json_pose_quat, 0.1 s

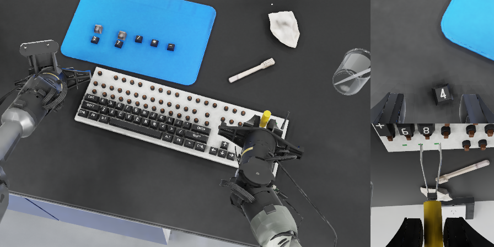R 478 -121 124, 79 -7 -61, 9 100 0, 13. L 531 354 40, 56 24 -79, 37 -93 -3, 38. Camera 114 -38 990, 36 8 -93, 21 -98 0
{"right": {"position": [0.478, -0.121, 0.124], "rotation": [0.443, 0.042, 0.895, -0.019], "gripper": 0.013}, "left": {"position": [0.531, 0.354, 0.040], "rotation": [0.072, -0.930, -0.173, -0.316], "gripper": 0.038}}

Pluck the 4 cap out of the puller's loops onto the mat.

{"right": {"rotation": [0.443, 0.042, 0.895, -0.020], "gripper": 0.000}, "left": {"position": [0.535, 0.348, 0.044], "rotation": [0.092, -0.901, -0.222, -0.362]}}
